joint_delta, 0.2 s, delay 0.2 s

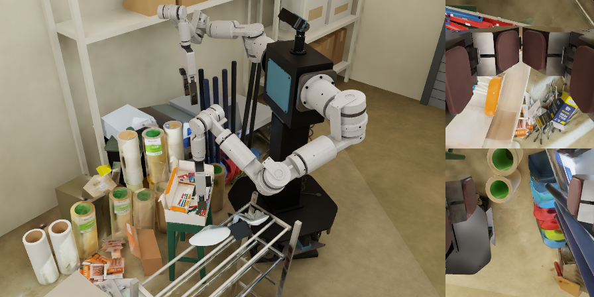R joints -16 37 53 -106 94 131 51, 351 -442 731, -4 2 -100, -4 -100 -2, 101. L joints 12 79 141 78 105 117 134, 496 177 535, -6 -14 -99, 30 94 -15, 13. Camera 882 1464 1756, -29 -77 -56, -94 35 0

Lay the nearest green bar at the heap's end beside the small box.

L526481436514508494361499
